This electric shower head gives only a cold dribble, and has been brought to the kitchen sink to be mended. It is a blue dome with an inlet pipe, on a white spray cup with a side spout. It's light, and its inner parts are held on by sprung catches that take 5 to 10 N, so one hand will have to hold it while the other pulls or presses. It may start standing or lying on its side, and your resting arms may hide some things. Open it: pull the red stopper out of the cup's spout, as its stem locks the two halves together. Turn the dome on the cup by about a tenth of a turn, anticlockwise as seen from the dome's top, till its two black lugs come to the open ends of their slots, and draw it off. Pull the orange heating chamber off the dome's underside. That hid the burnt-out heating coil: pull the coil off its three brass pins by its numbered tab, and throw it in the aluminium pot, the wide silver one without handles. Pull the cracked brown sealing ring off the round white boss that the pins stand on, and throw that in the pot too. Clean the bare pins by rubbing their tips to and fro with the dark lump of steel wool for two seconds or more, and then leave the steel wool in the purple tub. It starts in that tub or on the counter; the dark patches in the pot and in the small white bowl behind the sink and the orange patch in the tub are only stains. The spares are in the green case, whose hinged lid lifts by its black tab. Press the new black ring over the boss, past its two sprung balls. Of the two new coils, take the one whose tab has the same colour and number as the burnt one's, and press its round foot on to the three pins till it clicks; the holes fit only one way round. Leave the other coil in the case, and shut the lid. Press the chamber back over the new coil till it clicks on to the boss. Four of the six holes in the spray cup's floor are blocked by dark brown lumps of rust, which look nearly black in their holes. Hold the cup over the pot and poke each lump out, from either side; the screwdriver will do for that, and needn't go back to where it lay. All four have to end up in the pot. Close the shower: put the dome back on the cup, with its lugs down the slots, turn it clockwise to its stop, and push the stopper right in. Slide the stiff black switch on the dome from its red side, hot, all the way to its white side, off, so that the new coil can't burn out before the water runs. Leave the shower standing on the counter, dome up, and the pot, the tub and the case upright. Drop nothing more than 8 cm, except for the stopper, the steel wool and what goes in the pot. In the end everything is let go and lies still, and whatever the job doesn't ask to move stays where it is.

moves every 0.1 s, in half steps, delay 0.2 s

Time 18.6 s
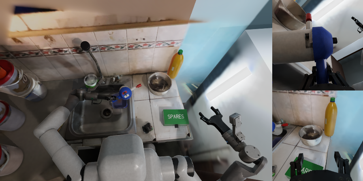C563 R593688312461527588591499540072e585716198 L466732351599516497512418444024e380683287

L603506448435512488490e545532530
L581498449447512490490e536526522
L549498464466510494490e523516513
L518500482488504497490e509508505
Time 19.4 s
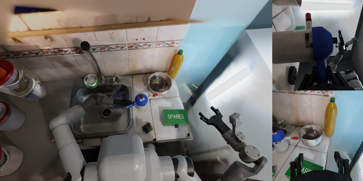C563 R593688312461527588591499540072e585716198 L491733340599500484499400498024e391690295

L498502498
hold
hold
hold
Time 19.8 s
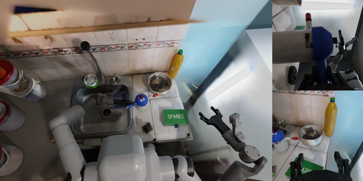C563 R593688312461527588591499540072e585716198 L491733340599500484499400498024e391690295

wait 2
L500504500
L500508500
L502508498
L504508498
L504506498
L504506498
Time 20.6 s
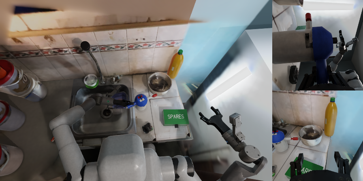C563 R593688312461527588591499540072e585716198 L491734340599500485499400499024e391691294

L504506498
L504508498
L502504498e500514496
L502504498e498514496
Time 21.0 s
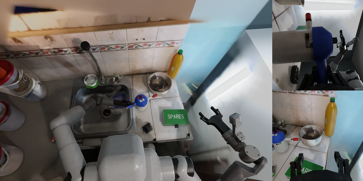C563 R593688312461527588591499540072e585716198 L491736340599500485499400499024e392692295

L502502502
L502504502
L504504500
L504504498
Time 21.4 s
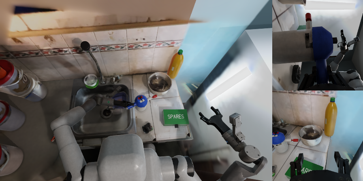C563 R593688312461527588591499540072e585716198 L491737340599500484500400499024e392694294

L504502498500500500524
L504502500500500500524
L504502498500502502520
L502508496502502504505
